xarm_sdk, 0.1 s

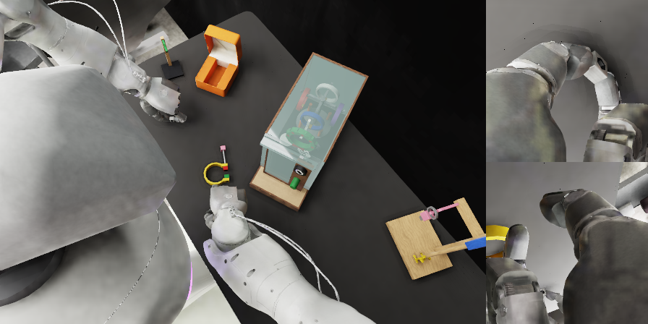R 268 25 56, -12 22 -97, -87 -49 0, 19, tips -46 -78 193, -43 -103 192, -23 -75 100, -5 -78 94, 15 -85 83. L 342 331 9, 3 4 -100, 82 -57 0, 12, tips -38 87 191, -38 106 191, -17 76 102, 2 79 96, 21 80 84. Camera 180 -208 948, 24 29 -93, 77 -64 0
right.set_servo_cartesian([267.7, 24.6, 55.9, -179.7, 14.8, -60.3])
right.set_gripper_position(173)
right.move_thumb(-46.5, -78.0, 193.2)
right.move_index(-43.1, -103.2, 191.9)
right.move_middle(-23.2, -74.9, 99.7)
right.move_ring(-4.6, -78.3, 94.3)
right.move_little(15.1, -85.0, 83.3)
left.set_servo_cartesian([342.2, 331.2, 8.9, -180.0, -3.1, 55.6])
left.set_gripper_position(102)
left.move_thumb(-37.6, 87.0, 191.2)
left.move_index(-37.8, 105.9, 191.3)
left.move_middle(-16.9, 76.4, 102.2)
left.move_ring(1.9, 78.6, 95.7)
left.move_little(21.4, 80.3, 84.3)

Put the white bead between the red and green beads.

right.set_servo_cartesian([267.5, 24.6, 55.8, -179.8, 14.8, -60.4])
right.set_gripper_position(190)
right.move_thumb(-46.5, -78.1, 193.2)
right.move_index(-42.9, -102.7, 191.7)
left.set_servo_cartesian([342.1, 330.8, 17.3, -180.0, -3.1, 55.6])
left.set_gripper_position(0)
